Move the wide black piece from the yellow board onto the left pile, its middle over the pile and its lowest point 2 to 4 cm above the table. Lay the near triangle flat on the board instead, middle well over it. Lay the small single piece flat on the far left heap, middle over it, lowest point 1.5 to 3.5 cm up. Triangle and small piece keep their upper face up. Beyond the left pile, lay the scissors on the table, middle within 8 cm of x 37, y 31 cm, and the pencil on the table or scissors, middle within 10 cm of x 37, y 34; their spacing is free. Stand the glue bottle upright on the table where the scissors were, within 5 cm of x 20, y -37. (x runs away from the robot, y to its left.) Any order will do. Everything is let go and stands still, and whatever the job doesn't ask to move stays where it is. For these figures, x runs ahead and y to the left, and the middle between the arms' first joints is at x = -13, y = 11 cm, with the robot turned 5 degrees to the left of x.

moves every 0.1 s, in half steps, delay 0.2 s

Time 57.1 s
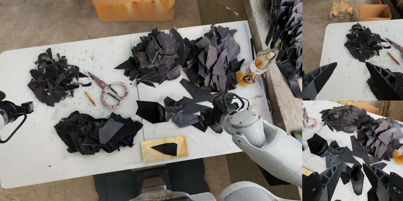C576 R561718298478584549590498544050e624644210 L376714299496587550600500507078e385631194

R631472535535536511500
R633466533535530509500
R634466531536526506500e481490450
R631466535536524504500e489492473
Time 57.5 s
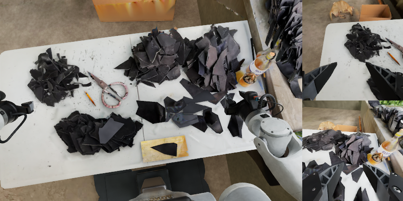C576 R585710309486566574598499519050e619647191 L376714299496587550600500507078e385631194

R617480540530520501500
R609480553530520501500
R581490572524514500500
R558500586518510500500e528510581
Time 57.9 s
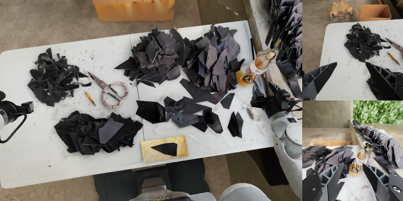C576 R610703318497544590600500503050e617647187 L376714299496587550600500507078e385631194

R526502579510504499500e528498581
R506508563
R498500536
R500494516
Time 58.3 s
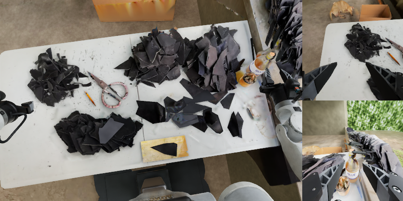C576 R620704330504535594600500496050e621650198 L376714299496587550600500507078e385631194

R502498504
hold
hold
hold
